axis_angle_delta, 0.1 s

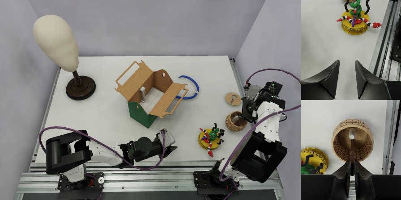R 256 -450 134, 43 -4 -90, -8 -100 1, 7. L 136 -113 109, 37 -90 -21, -93 -38 -1, 30. Camera -154 3 952, 53 -1 -85, -1 -100 1

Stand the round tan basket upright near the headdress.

right position: 0.0 0.2 0.0; rotation: 0.66 -0.59 0.47 0.9; gripper: 0.0
left position: 0.0 0.0 0.0; gripper: 3.0
